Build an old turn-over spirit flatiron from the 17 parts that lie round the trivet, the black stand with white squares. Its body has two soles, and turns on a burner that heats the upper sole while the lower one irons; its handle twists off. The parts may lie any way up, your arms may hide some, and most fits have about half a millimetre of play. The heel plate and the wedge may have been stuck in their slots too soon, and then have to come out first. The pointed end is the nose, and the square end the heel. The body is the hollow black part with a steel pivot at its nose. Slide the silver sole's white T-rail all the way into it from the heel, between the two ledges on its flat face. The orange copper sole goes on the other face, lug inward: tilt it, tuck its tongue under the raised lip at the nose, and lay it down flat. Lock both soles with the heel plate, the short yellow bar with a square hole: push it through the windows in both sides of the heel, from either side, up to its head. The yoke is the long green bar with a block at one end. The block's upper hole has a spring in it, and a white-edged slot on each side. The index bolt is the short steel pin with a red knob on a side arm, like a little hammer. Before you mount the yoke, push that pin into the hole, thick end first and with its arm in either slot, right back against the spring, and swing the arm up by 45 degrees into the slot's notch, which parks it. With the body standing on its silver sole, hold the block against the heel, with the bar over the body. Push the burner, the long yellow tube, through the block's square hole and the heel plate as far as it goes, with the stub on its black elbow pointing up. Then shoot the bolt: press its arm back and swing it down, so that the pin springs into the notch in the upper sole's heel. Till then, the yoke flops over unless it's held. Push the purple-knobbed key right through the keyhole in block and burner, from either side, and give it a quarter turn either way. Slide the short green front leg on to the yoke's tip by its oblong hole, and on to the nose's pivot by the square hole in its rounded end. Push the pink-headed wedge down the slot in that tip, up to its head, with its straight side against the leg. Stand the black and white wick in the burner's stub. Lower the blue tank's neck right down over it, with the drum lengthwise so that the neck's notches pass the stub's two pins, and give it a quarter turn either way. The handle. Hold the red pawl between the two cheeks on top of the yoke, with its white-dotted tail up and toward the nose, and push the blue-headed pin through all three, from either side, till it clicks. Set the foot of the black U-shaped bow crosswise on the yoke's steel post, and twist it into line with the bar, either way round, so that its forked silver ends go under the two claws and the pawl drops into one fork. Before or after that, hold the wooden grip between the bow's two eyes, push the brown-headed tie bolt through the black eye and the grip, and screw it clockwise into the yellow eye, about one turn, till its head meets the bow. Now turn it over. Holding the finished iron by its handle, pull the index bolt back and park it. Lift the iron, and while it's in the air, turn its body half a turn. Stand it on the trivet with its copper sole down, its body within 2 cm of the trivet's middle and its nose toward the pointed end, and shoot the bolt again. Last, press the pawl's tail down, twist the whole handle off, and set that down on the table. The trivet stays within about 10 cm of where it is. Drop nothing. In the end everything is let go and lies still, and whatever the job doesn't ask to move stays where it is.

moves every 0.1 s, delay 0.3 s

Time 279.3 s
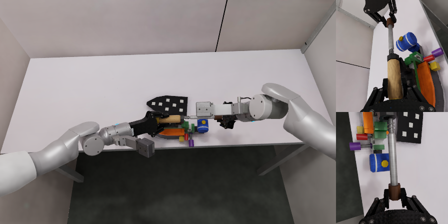C562 R545683343473588539498460591021e611596260 L502681338585532542502578437025e394617264

R498503496517500501490
R499503496517500501490e510518487
R499503496517500501490e508519489
R499503496512500501490
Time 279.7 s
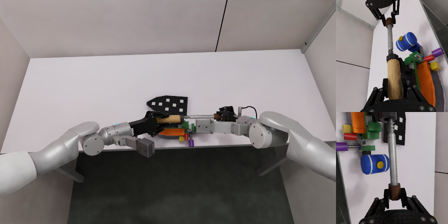C562 R544682343473574561498436577021e617601253 L501681338585532542502578437025e394617264

R499503497509500500490
R501502499505500500490
R501504497
R501501499494500500490
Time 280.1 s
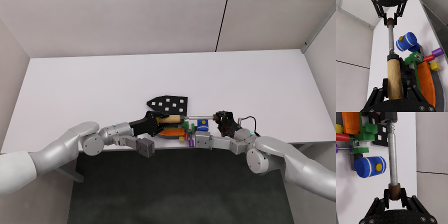C562 R544681342472558576499420561021e620606250 L501681338585532542502578437025e394617264

R500501499488500499490
R500498503486500499490
R499498503485500499490
R499498502486500500490
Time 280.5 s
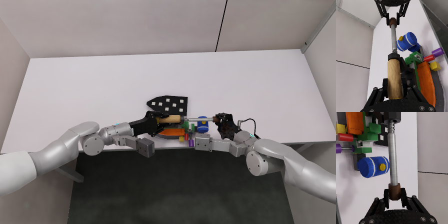C562 R543683341472562573499423564021e619606250 L501681338585532542502578437025e394617264

R499498502486500500490
R498498502485499499490
R498497502485499499490
R497498502485500500490e488496515
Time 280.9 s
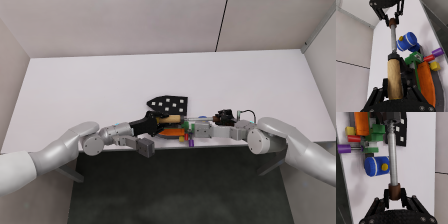C562 R543683341473577558499440580021e617602254 L501681338585532542502578437025e394617264

R497498502485500500490e486498516
R497499502485500500490
R496499501486499500490
R496498501486499500490
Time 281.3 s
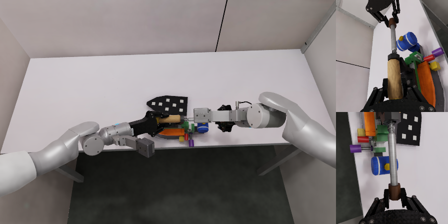C562 R543683341473589538498460592021e612599260 L501681338585532542502578437025e394617264

R496499501485499500490
R500500502487500499490
R500500502490501499490
R501500502495501500490
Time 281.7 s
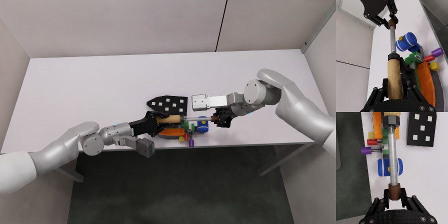C562 R542683340473595517497482598021e605597267 L502681338585532541502578437024e394617264

R502500502
R502500501
hold
hold
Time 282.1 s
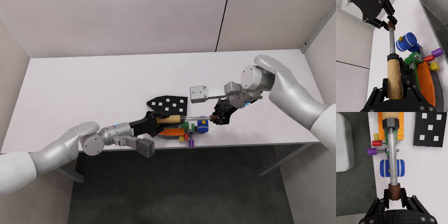C562 R541683341473596506498493600021e599597271 L502681338585532541502578437024e394617264

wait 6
L500500501500500501490
hold
hold
R500500500508500499490
R499500501515500499490
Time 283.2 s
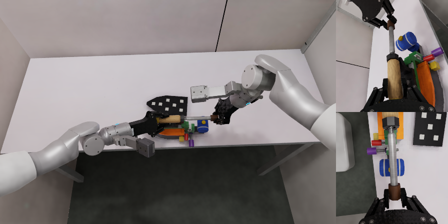C562 R541683341473596506498493600021e600597271 L502681338585532542502578437024e394617264

R498499498517499500490
R498500497519499501490
R498500497519499501490
R497500496519499501490
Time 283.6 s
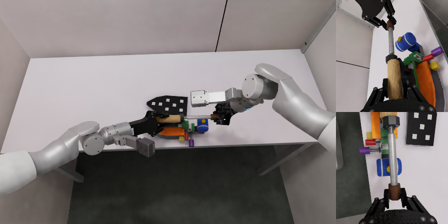C562 R542683342474594520498479598021e604597267 L502681338585532542501578437025e394617264

R496500497519500501490
R496501495518499501490
R497501496519499500490
R498501496519500501490
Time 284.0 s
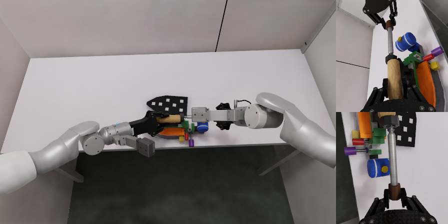C562 R542682343474584547499451587021e613600259 L502681338585532542501578437025e394617264

R497502496518499501490
R497502496519499501490
R497501497519500501490e505521492
R497502496518500501490
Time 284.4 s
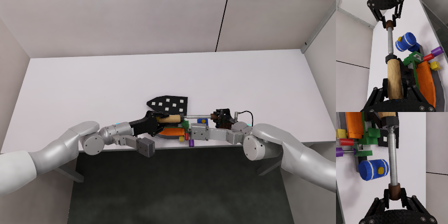C562 R542682343473567569499428569021e618606253 L502681338585532542501578437025e394617264

R497502497519499501490
R497501497519499501490
R498502498519500501490
R498501498519500500490
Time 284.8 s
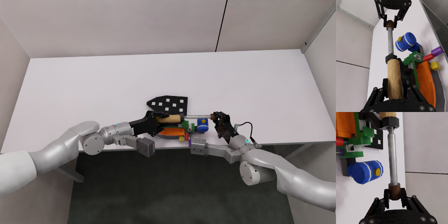C562 R541681343473544586499411545021e619614251 L502681338585532542501578437025e394617264

R497501498515500500490
R497502499511499501490
R498501500506499500490
hold
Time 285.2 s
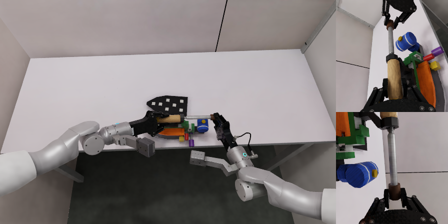C562 R541681342473518595500402519021e617622252 L502681338585532542501578437025e394617264

hold
hold
hold
hold
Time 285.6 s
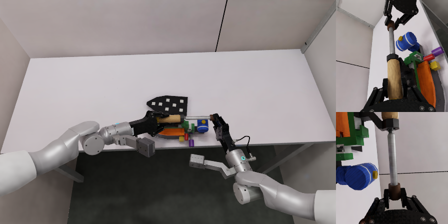C562 R541681342472511595500401511021e616625252 L502681338585532542501578437025e394617264

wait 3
R499501500493500500490
R499501499487500500490
R499500499484500500490
R499500499484500500490
R499500499484500499490
R498499499484500499490
R498499498484500500490
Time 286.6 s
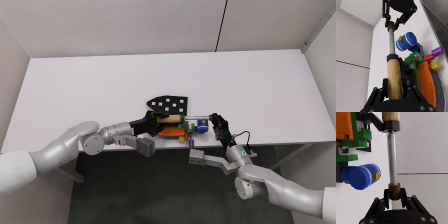C562 R540682342472528592499404529021e618620252 L502681338585532542501578437025e394617264

R499499498484500500490
R499499499484500499490
R498499500484500499490
R498499500484500500490
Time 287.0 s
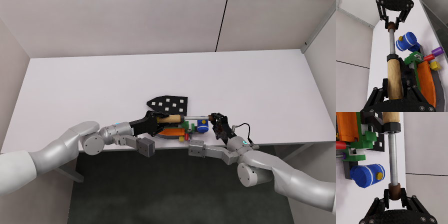C562 R539682342473549583499414551021e618613252 L502681338585532542501578437025e394617264

R498499500484500500490
R499499501484500499490
R498499501484499499490e492494510
R498499500484500500490e491495511
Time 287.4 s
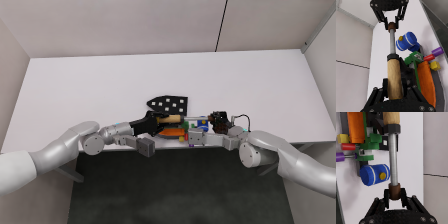C562 R539683342473568568499429571021e617608254 L502681338585532542501578437025e394617264

R498499500484500500490
R498498501485500499490
R498499501485500500490
R497499501484500500490
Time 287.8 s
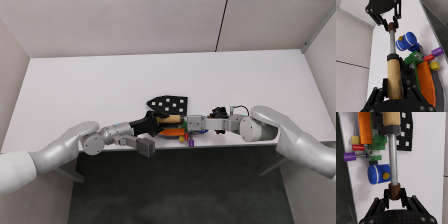C562 R538683341473583549498449586021e613604259 L502681338585532541501578437025e394617264

R498499501484500499490
R498499501485499499490
R498499500485500500490
R498499500487500500490
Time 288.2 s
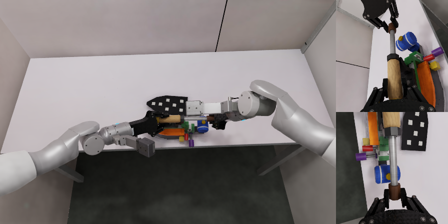C562 R538683341474592528498471596021e607601265 L502681338585532542501578437025e394617264

R498499501489500500490
R499499501495500500490
hold
hold
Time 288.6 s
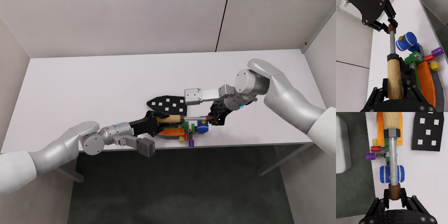C562 R537684341474596508498491600021e599599271 L502681338585532541501578437025e394617264

hold
L500500500500501500490
L500500500500502500490
hold
hold
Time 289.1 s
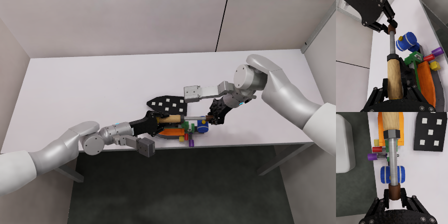C562 R537684341474596505498494600021e597599273 L502681338585532541501578437025e394617264

R499499501507499500490
R499499502513499499490
R499499500517499499490
R499499499519499500490
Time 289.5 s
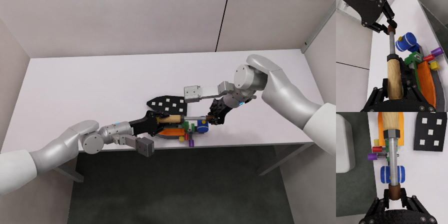C562 R537683341474596507498492600021e598599272 L502681338586532540501578437025e395617265

R499500498518500501490
R499500498518500501490
R499500498519500501490
R499500498519500501490
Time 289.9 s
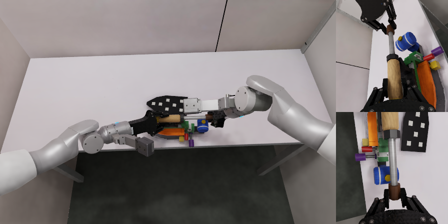C562 R537683342475591532497467594021e606600266 L501681339586532540500578437025e395617265

R499500498518500501490
R499501498518500501490
R499501498518499500490
R499501498518500500490
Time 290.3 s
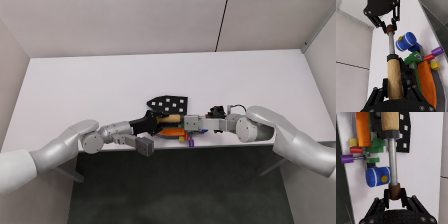C562 R537682342474579556498441581021e613605259 L501681339586532540500578437025e395617265

R499501498518500501490
R499502498518500501490
R499502498514500500490
R499502498510500500490
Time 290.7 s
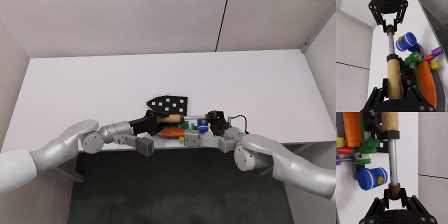C562 R537682342474560576498421561021e617611255 L502681339586532540500578437025e395617265

R499502499505500500490e500511497
R499502499e501507498
R499502500494500500490
R499502500487500500490
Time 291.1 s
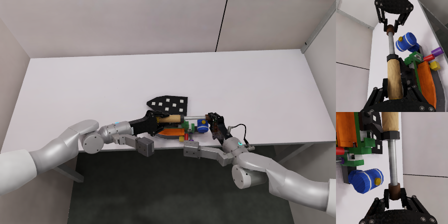C562 R536681342474544586498411545021e617616253 L502681338586532540500578437025e395617265

R499501500484500500490
R499500500484500499490
R499500500484500499490
R498500501484500499490
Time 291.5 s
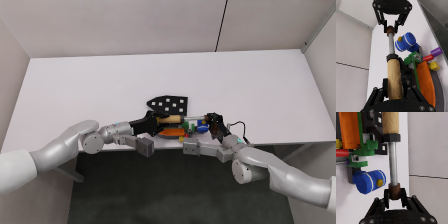C562 R536682342473554580498417555021e617615254 L502681338586532540500578437025e395617265

R498500501484500499490
R498500501484500499490
R498500501484500499490
R498500500484499500490
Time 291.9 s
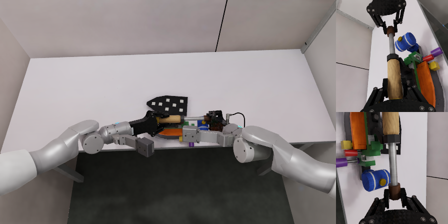C562 R535682342474572565498433574021e615609257 L502681338586532540500578437025e395617265

R498500500483499500490
R498500500483500499490
R497500501484500499490
R497500501484500499490e481498517
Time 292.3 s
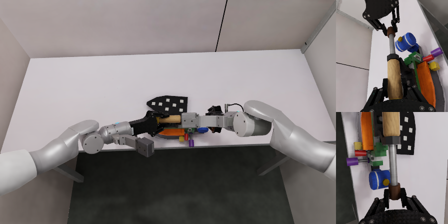C562 R535683341474585545497453588021e611604262 L502681338586532540500578437025e395617265

R497500501484500499490e480499517
R497500500484500500490
R497500500486500500490
R498500501489500500490
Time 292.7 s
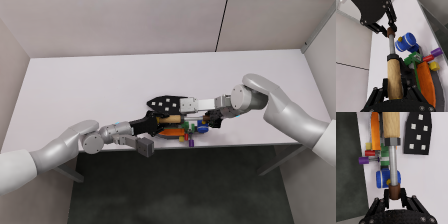C562 R534683341475594523497476597021e603602269 L502681338586532540500578437025e395617265

R498500501494500500490
hold
hold
hold
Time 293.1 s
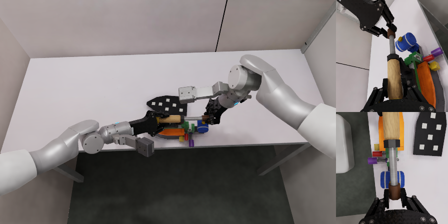C562 R534683341475597506497493600021e596601274 L502681338586532540500578437025e395617265

hold
R493500499
R486500499
R482500500
R482500499501500500490
R484499499
